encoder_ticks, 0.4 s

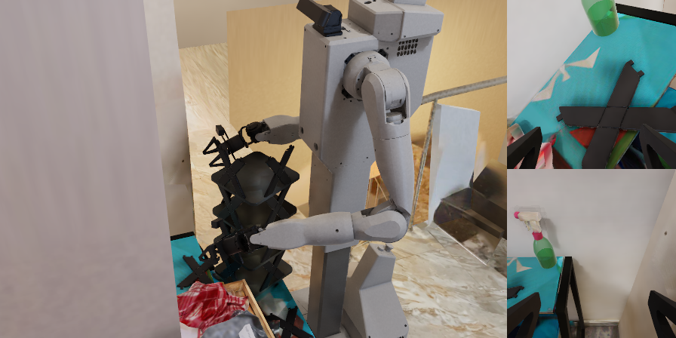R joints 32 -3 -3 126 -5 -25 0, 443 -242 270, 93 1 -36, 0 -100 -2, 89. L joints -3 23 -23 -92 -13 16 23, 552 109 109, 67 -48 -56, -72 -61 -34, 80. Camera 879 1502 1443, -28 -78 -56, -94 34 0
2408,2019,2014,3478,1993,1759,2053,89,2012,2310,1791,1000,1902,2225,2312,80

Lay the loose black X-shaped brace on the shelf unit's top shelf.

2408,2019,2014,3478,1993,1759,2053,89,2139,2357,1686,1076,1823,2223,2452,80
